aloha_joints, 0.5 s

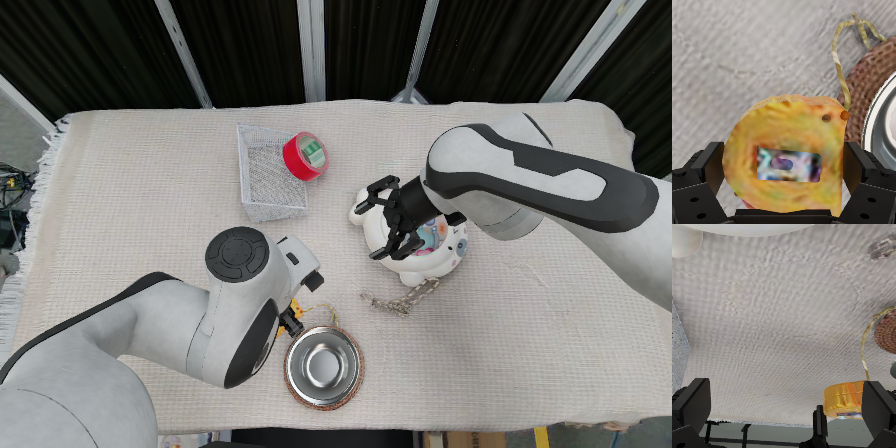R joints -44 35 57 -122 21 131 18, 498 -21 143, -27 67 -70, -93 -37 0, 85. L joints 6 -7 -27 -161 -8 155 -16, 350 128 101, 0 0 -100, -68 -73 0, 66. Camera 224 6 850, 38 4 -93, 9 -100 -1
[0.107, -0.122, -0.475, -2.815, -0.134, 2.698, -0.275, 0.77, -0.768, 0.615, 0.987, -2.136, 0.371, 2.282, 0.306, 1.00]

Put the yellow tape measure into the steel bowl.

[-0.021, -0.199, -0.562, -2.871, -0.245, 2.690, -0.383, 0.30, -0.768, 0.615, 0.987, -2.136, 0.371, 2.282, 0.306, 0.99]
